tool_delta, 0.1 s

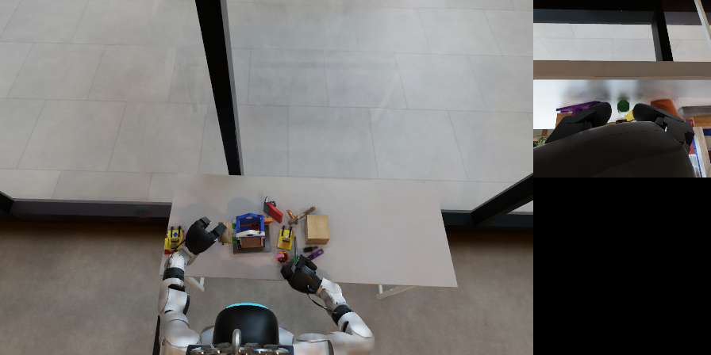R 122 1095 233, -3 65 76, -100 -3 -2, 25, tips -20 72 128, -21 103 123, -51 43 53. L -130 1014 325, 61 57 54, 59 -79 16, 11, tips 19 73 123, 13 85 122, 47 33 51. Camera 1110, 1 89 45, 100 -2 0

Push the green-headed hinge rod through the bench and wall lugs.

R502501505500500500497t500499500i500501500 L500500500500500500489t500500500i500501500
